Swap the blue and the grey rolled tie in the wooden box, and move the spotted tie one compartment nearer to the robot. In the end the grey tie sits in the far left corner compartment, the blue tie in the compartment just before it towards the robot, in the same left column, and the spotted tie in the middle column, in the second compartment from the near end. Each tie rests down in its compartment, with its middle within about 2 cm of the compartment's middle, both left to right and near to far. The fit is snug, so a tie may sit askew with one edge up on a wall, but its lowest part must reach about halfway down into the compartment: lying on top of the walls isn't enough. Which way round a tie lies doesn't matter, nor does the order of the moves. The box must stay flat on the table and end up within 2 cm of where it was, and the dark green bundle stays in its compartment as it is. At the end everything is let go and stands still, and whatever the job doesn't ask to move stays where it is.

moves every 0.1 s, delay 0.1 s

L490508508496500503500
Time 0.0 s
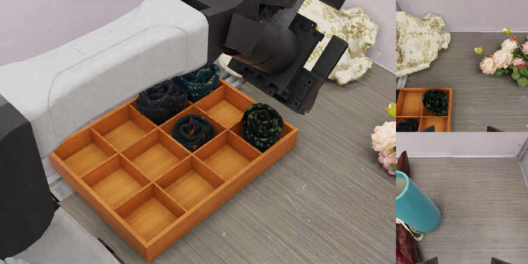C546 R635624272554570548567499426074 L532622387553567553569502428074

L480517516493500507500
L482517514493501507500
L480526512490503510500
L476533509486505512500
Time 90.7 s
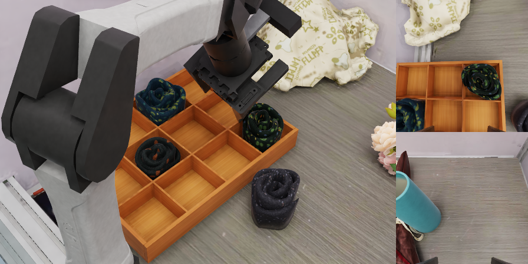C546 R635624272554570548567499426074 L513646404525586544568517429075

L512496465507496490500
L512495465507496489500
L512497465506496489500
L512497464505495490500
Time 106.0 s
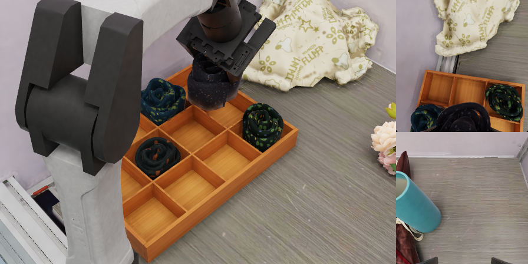C546 R635624272554570548567499426074 L508638423521583552577519439065

L488516538493512507500
L488517537493512508500
L488518535492512507500
L492524530490509509500
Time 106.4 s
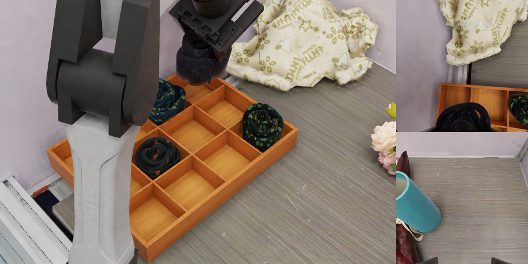C546 R635624272554570548567499426074 L505637435520585549571522433065

L496529523488507509500
L499532518487505510500
L497531510488503509500
L497532503489502508500
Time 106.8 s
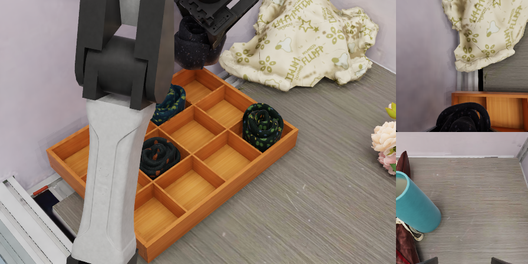C546 R635624272554570548567499426074 L504640446518588544566523428065

L498531498490501507500
L499530499491500507500
L500529501493500507500
L501529501493500507500
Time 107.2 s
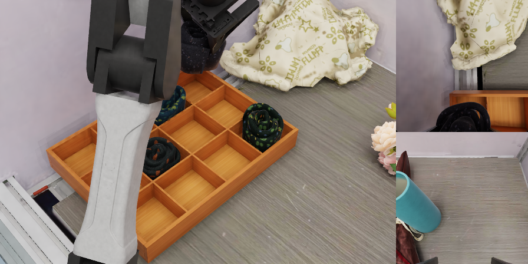C546 R635624272554570548567499426074 L503644447516591539564520426065

L501527500494500507500
L502522501496500505500
L501517501497499504500
L500516501497499504500
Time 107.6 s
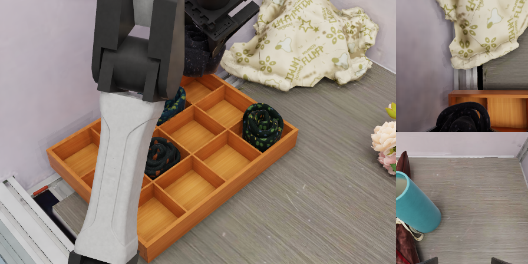C546 R635624272554570548567499426074 L504646447514592537564520426065

L500516501497499504500
L500516501497499504500
L500518500497499504500
L500518500497499504500
